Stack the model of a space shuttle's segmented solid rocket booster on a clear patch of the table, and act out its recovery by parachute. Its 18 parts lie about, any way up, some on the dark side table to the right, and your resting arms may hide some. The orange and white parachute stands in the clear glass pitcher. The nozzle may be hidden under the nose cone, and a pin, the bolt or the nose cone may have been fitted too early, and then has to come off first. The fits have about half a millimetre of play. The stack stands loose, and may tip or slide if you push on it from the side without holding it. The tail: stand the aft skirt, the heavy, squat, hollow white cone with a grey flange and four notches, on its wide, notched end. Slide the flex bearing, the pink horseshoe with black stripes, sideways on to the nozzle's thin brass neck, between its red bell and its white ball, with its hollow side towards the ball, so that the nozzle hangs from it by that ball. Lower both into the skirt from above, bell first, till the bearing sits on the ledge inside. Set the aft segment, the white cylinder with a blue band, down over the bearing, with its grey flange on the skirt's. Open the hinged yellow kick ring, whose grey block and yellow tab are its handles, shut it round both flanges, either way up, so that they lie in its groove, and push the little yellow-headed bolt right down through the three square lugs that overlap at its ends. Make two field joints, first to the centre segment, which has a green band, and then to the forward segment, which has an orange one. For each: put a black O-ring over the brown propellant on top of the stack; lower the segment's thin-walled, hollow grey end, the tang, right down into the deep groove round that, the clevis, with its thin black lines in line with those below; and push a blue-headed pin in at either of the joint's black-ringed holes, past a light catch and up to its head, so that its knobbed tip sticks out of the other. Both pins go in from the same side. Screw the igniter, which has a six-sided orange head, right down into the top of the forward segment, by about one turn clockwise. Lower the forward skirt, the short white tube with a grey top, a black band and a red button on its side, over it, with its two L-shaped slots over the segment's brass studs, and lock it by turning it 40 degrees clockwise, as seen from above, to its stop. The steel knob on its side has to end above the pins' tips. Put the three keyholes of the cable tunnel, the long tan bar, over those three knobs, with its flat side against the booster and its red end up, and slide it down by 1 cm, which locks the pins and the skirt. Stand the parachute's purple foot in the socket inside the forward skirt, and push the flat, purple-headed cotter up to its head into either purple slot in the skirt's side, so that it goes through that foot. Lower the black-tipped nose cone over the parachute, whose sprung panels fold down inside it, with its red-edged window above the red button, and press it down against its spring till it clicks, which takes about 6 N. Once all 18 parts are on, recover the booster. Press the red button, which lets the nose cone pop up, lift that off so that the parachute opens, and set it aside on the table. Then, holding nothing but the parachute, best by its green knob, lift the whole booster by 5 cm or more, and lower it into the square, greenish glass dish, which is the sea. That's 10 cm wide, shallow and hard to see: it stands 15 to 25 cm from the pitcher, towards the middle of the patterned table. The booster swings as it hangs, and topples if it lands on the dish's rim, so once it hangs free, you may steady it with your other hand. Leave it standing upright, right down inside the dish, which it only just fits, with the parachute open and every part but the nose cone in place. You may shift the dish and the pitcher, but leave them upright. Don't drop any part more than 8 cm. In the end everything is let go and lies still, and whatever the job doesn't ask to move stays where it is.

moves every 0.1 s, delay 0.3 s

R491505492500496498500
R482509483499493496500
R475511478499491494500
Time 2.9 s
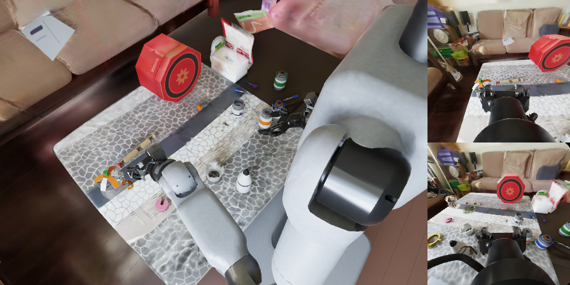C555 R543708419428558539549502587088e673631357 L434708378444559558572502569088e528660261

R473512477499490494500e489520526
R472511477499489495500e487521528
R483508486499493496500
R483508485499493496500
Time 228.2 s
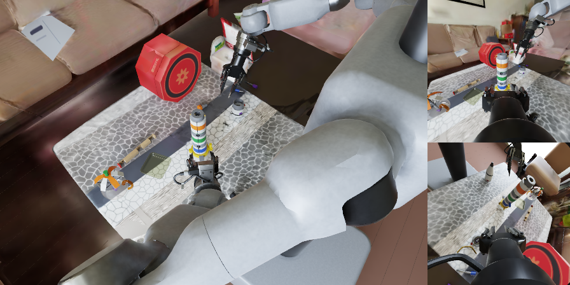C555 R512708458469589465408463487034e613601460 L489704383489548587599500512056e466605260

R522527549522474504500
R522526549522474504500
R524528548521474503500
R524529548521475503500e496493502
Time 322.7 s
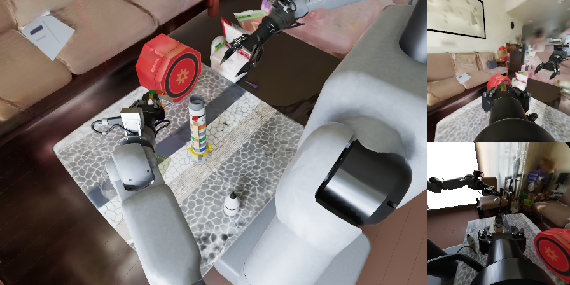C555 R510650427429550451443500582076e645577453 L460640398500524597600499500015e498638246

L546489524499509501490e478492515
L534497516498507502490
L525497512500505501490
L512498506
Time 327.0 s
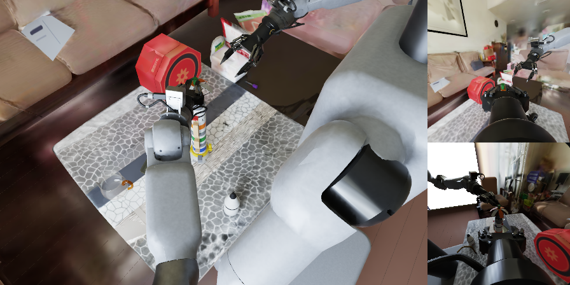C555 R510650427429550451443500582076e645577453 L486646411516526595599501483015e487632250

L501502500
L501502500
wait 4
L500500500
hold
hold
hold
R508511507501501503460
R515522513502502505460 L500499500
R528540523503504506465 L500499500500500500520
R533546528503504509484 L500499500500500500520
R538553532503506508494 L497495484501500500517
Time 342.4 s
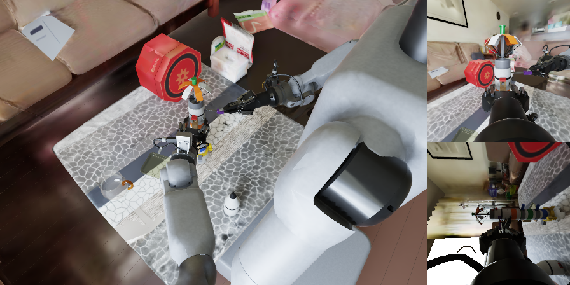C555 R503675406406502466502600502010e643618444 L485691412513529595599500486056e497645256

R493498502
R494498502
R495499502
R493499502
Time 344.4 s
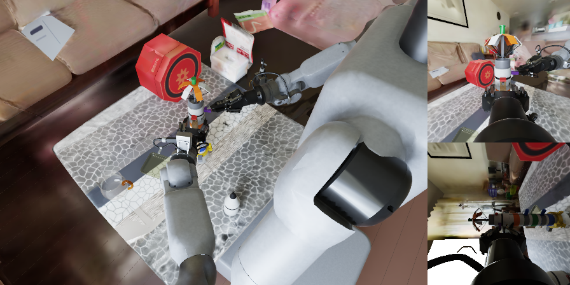C555 R493676408406502466502600501010e638624444 L485691412512529595599500487056e497644256

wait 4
R500500500500500500517
R501500500500500500517
R502500500500500500515
R502499500500500500505
R517499506501500500500 L500499499
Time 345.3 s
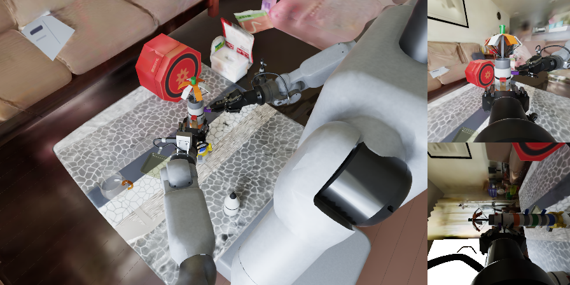C555 R493676408406502466502600501022e638623444 L485691412513529595599501487056e497645256

R531499512502500500500 L500499498
R529499510514502499500 L500498498
R519495502525503499500 L500498497
R511488494530503500540 L500498498500500500525
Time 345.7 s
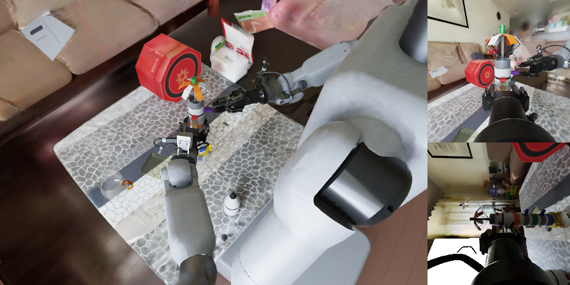C555 R499675411406502466501600503026e641619444 L485691412513529595599500487056e497644256

R508488492533504499540 L499498499500500500525
R505487490533504499540 L496492483500500500522
R502487489533503500529 L494486467501500500507
R500488489534503500517 L491483458
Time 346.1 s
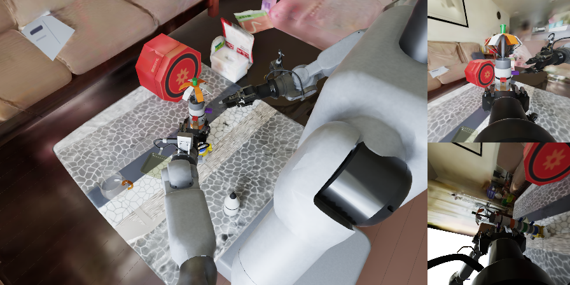C555 R505675412404518477505588547056e647610446 L486692411513530595599500487073e497642253

R498488490534504500507 L493482459
R498488490533504500500 L501490455497503500500
R497489489533504499500 L509499450494505499500
R498491489528503499500 L516509446491508498500
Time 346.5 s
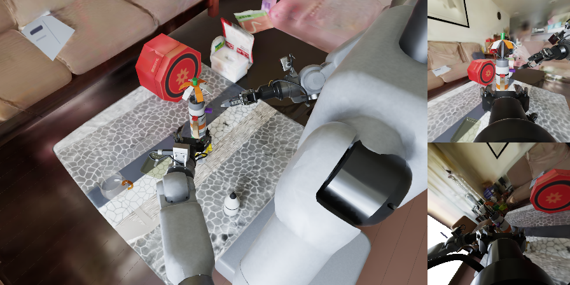C555 R505671410404527498511546588084e648608446 L484687393513531594599499486079e497631241

R499492489524502500500 L521516443489510497500
R501497493517502499500 L521522446490510498500
R501499493511501499500 L522527450492510499500
R500500496505500500500 L524538455495511500500
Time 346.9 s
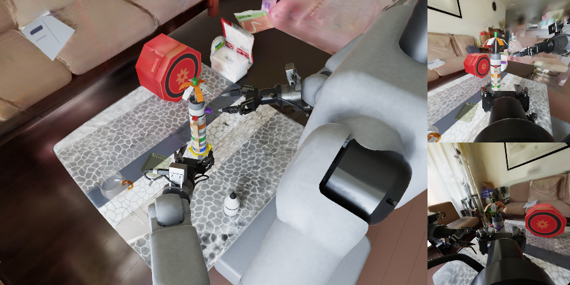C555 R504668409404525513515509598084e646613445 L490692373524541588597494477079e495619232

R501501497 L523546459498512502500e509511499
R501501499 L522553465501512503500e513525504
R501502499 L520555470503512503500
R501502499 L516550474502510503500
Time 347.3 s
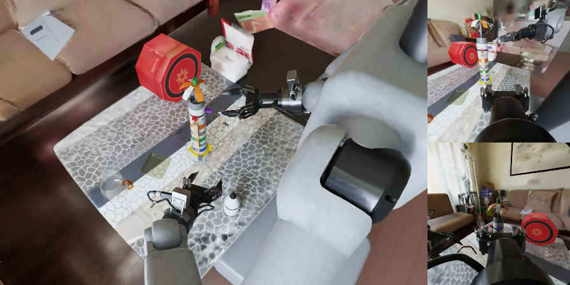C555 R503667407404524516517500599084e644616444 L500706354537548579592493461079e496614229

R501502499 L513543478502509503500
R501501499 L508530485502506502500
R501501499 L505521491501504501500
L502508497
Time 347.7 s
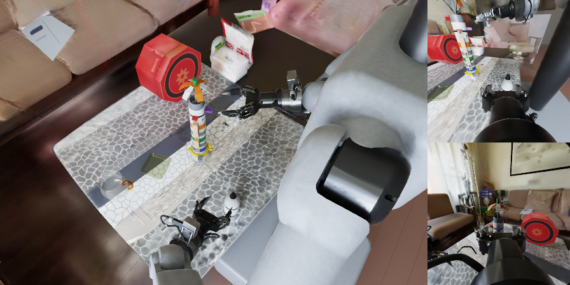C555 R504668407404524516517500599084e644616444 L508728342548547574584499446079e500624232

hold
L499498502
L499498502
L499497503
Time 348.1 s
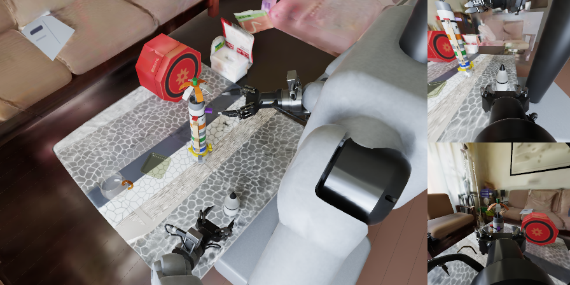C555 R504668407404524516516500599084e645616444 L509732340550548572583499444079e501628233

L500497503
L500497503
L500497503
L500497503
L500497503
L500497502
L500498501
hold
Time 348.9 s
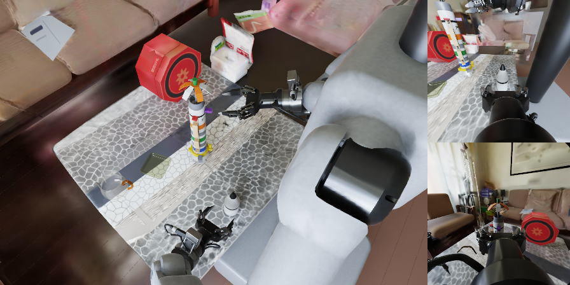C555 R504668407404524516516500599084e645616444 L509732340550548573583500444079e501628234

hold
L507505509
L512510516
L513510517
L508508513
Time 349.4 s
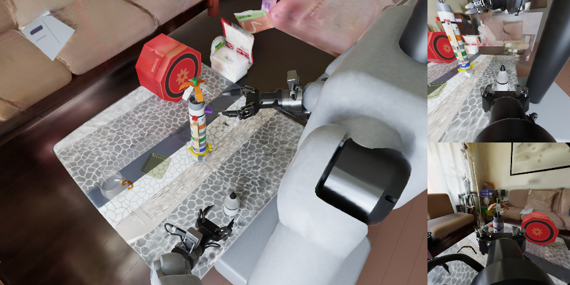C555 R504668407404524516516500599084e645616444 L510733341550548572582500443079e502629234

L506508511
L506506510
L503504506
L501504504
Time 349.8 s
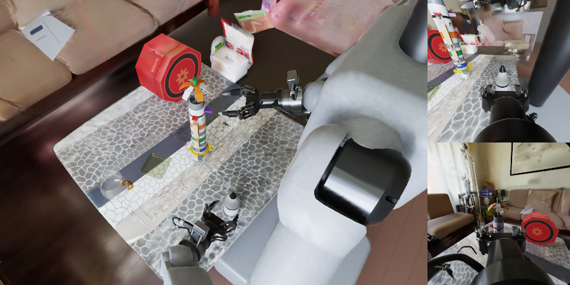C555 R504668407404524516516500599084e645616444 L514736347550547573582500443079e503633237

L501505504
L503505506
L503505506e507507503
L503504506e507507502
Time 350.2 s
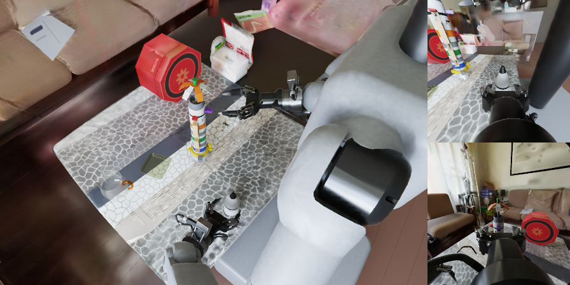C555 R504668407404524516516500599084e645616444 L516738350550547573582500443079e505636239

L500503504
L498502501500499501460
L497501500500499501460
L497500500500499500460
